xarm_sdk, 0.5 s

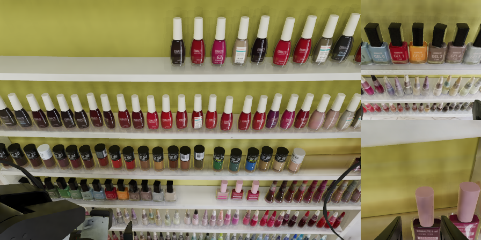R 447 -442 71, 99 -5 -10, -6 -100 -3, 35. L 357 170 -70, 93 0 -37, 0 -100 0, 97. Camera 66 -16 503, 77 3 -63, 2 -100 -1
right.set_servo_cartesian([447.3, -441.8, 70.8, -164.0, -84.3, -19.1])
right.set_gripper_position(304)
left.set_servo_cartesian([356.6, 169.8, -69.5, 179.8, -68.0, 0.2])
left.set_gripper_position(839)

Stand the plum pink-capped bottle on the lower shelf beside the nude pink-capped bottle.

right.set_servo_cartesian([448.0, -446.7, 67.2, -167.5, -83.6, -15.0])
right.set_gripper_position(316)
left.set_servo_cartesian([356.6, 169.8, -69.8, 179.9, -68.0, 0.2])
left.set_gripper_position(847)
